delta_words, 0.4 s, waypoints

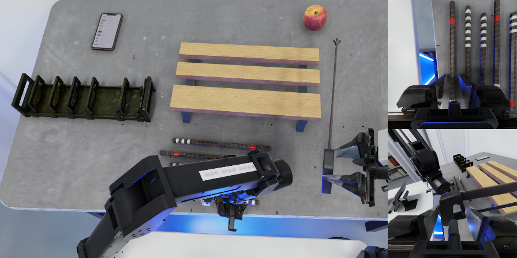R 227 692 216, -88 44 16, 29 24 93, 56. L 2 848 185, -32 95 4, 13 0 99, 31. Camera 863, -8 91 41, 100 9 0

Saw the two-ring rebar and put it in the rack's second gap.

R right 0 tipaway 0 close 41 L down 3 tipaway 0 close 1
